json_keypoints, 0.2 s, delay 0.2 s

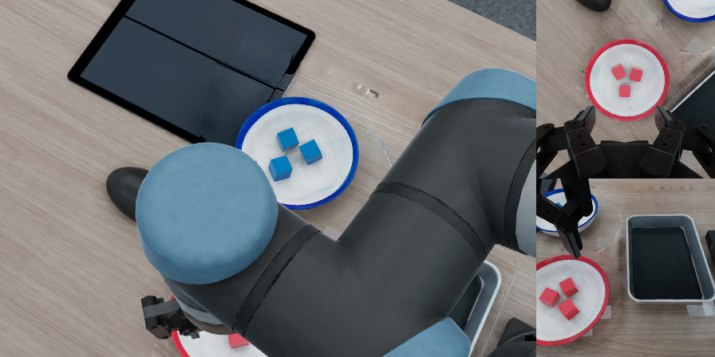R 311 100 127, -1 0 -100, -70 -71 1, 67. Camera 220 190 765, 19 -32 -93, -86 -51 0
{"arm": {"points": [312.3, 100.0, 246.9, 341.6, 130.9, 126.5, 280.3, 69.3, 127.2]}}

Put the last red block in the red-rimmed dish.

{"arm": {"points": [312.4, 100.1, 279.2, 349.0, 137.4, 159.1, 275.0, 63.0, 159.3]}}
